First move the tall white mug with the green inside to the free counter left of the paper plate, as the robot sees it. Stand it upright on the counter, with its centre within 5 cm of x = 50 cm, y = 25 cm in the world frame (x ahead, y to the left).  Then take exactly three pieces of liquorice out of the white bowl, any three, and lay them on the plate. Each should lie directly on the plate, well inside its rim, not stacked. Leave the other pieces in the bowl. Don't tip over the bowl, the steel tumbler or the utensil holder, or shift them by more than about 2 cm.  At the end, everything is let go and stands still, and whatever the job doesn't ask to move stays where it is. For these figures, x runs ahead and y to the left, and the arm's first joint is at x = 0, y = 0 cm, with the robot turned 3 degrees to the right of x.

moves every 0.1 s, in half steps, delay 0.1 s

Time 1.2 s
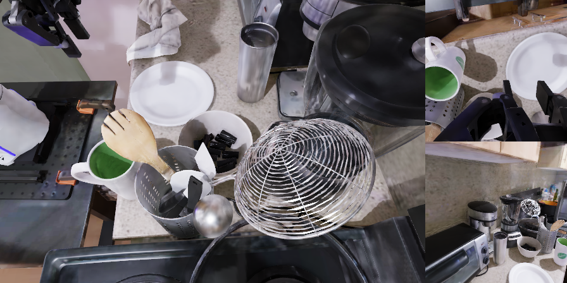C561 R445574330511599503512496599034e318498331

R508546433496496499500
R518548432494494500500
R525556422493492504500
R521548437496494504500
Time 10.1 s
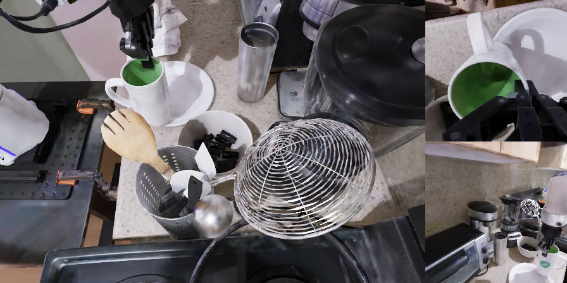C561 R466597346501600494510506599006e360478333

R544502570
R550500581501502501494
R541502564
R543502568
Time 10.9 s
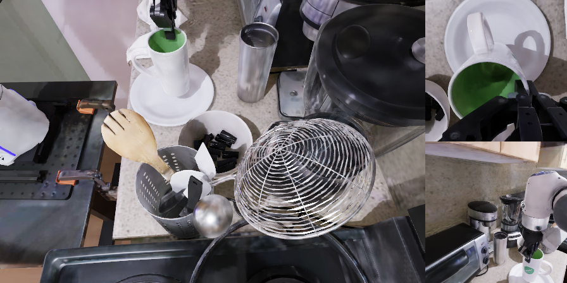C561 R477597369502600495510505599006e375477336

R540500566
R544498575496502504494
R535500556496502504494
R538500559494502503494
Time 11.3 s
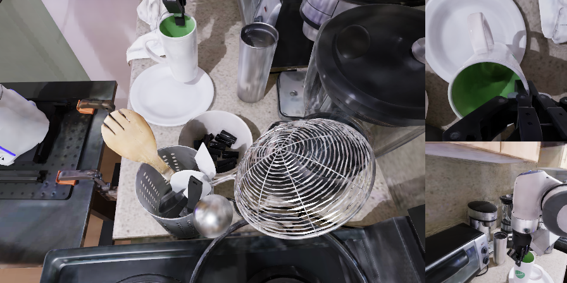C561 R481597381502600497510503599006e382477339

R541500559494502503494
R545498568493502504494
R538498550493502504494
R539500554494502503494
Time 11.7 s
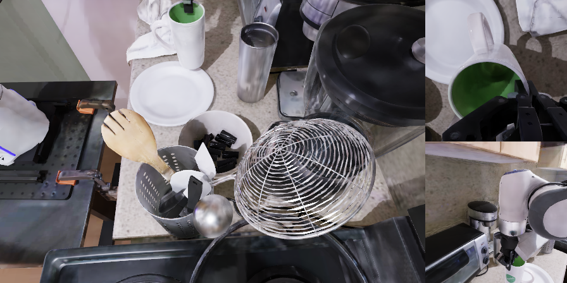C561 R486596391501600497510503599006e390479341

R542502557493502502494
R547500567493502502494
R538500550493500502494
R539506554494500503494
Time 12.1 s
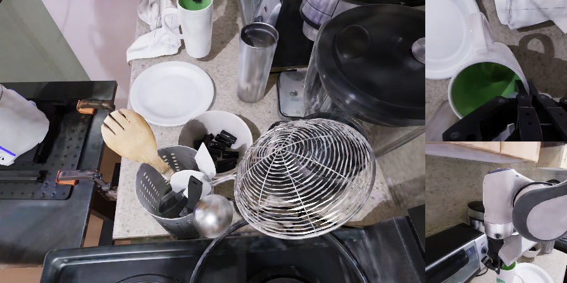C561 R490596402500600497511503599006e398481344

R541512550494502503494
R541514547493502502494
R533528535493502502494
R524536518493502502494
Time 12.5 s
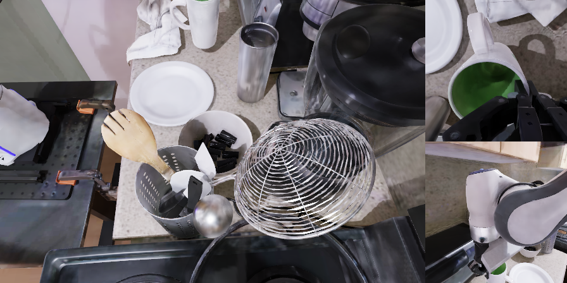C561 R494597410500600497510503599006e405484347

R518538504493502502494
R515536495493502502494
R515522493493500499494
R514518494494500497494
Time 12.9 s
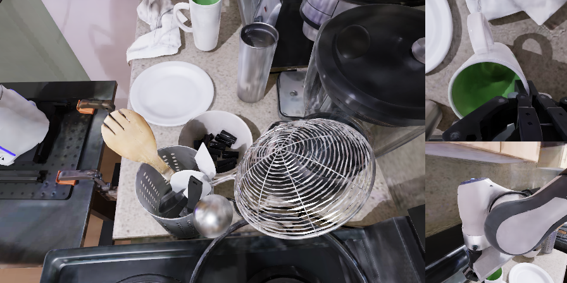C561 R496602414498600496511504599006e410487349

R513516493496500496494
R511518491
R514522491
R513524490496502496494
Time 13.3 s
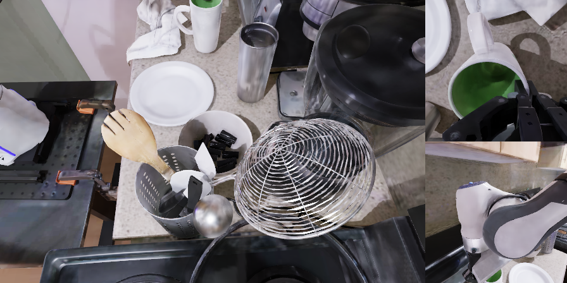C561 R496604414497600496510505599006e412488349

R513520490496502496494
R513516490
R513510490496500496494
R513510490
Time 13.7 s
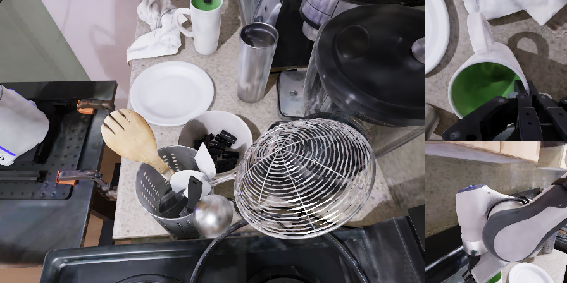C561 R496606414497600495511505599006e413489350

R513510490
R513510490
R510510490
R507508493
R504508496
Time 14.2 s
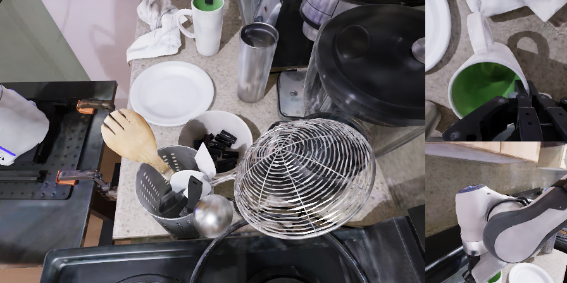C561 R497606413499600494511506599006e413489350

R501508496
R500508497
R500508497
R500508497500500500538
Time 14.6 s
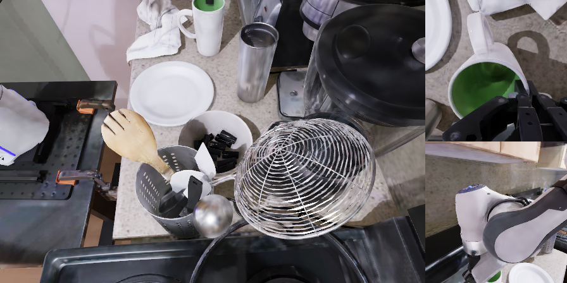C561 R497606413499600494511506599006e413489350

R500506497500500500538
R499506499500500500536
R496500502501500501526
R494472506500500500517
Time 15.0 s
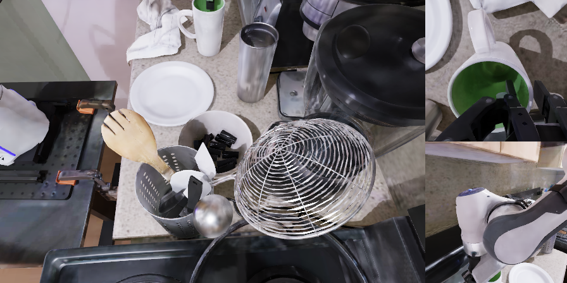C561 R498608412499600493511507599032e414489350

R496448504501500499508
R494408497501500499485
R490376487501502501485
R482390455499516504485
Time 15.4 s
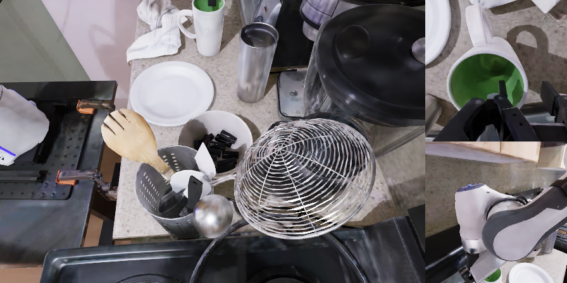C561 R500603413501600494511506599039e412488350

R477416428500530506495
R476452433502528507500
R473480421502532507500
R467494416502536507500
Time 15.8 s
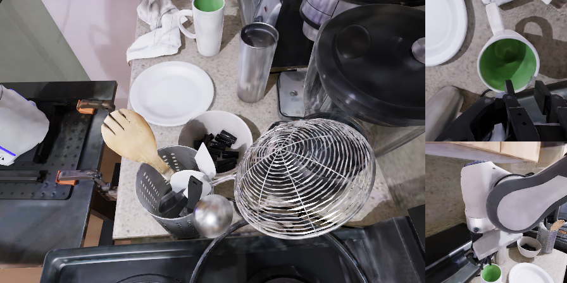C561 R501592407502600493521506598029e407485347

R466494423502532507500
R466492417503534506500
R467488413503538503500
R469488426503534503500
